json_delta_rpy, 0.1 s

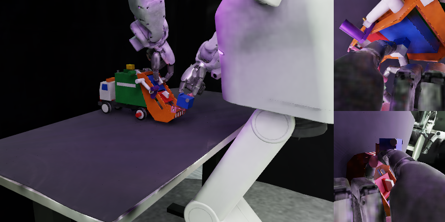R 326 -64 95, -46 70 -55, -79 -4 61, 12, tips -36 -85 195, -33 -103 194, -18 -75 99, 1 -78 91, 19 -87 80. L 421 8 150, 34 2 -94, 4 -100 -1, 10, tips -39 86 193, -38 104 193, -17 75 101, 3 76 93, 21 82 84. Camera -227 922 338, 54 -80 -26, -83 -56 0

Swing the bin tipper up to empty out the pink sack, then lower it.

{"right": {"position": {"x": 1.4, "y": -0.1, "z": 0.4}, "grip": 0.00}, "left": {"grip": 0.00}}
